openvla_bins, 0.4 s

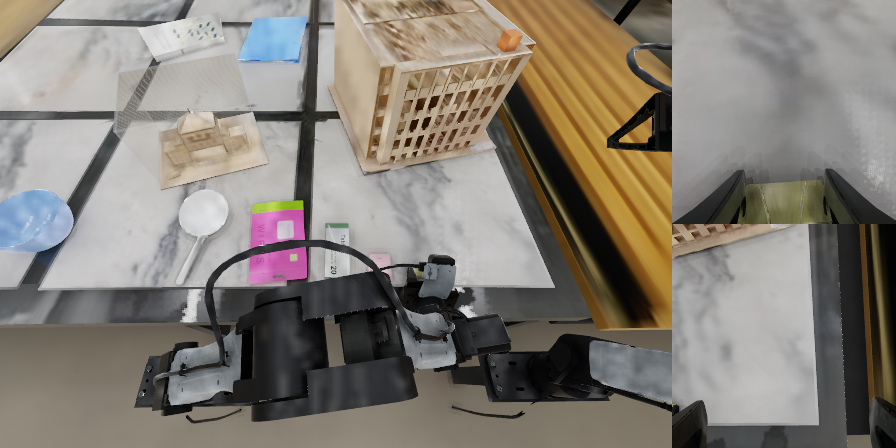R 425 -115 364, -3 1 100, 100 1 3, 80. L 183 104 588, 6 -56 83, 100 5 -3, 38. Camera 574, 1 -49 -87

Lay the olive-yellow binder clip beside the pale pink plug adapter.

128 128 128 128 128 128 208 129 128 127 127 129 128 167
